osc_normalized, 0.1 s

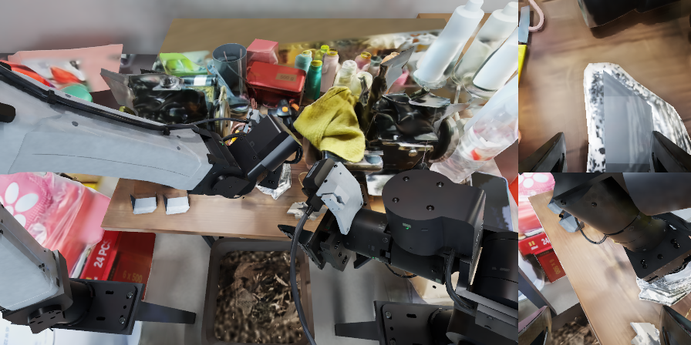R 144 -64 140, 43 76 -49, 87 -49 0, 71. L 299 3 39, 65 -13 -75, -23 -97 -2, 54. Camera -14 -29 515, 51 7 -86, 7 -100 -4

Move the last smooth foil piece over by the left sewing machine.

[0.000, 0.000, 0.000, 0.000, 0.000, 0.000, -0.46, 0.000, 0.000, 0.000, 0.000, 0.000, 0.000, -0.12]
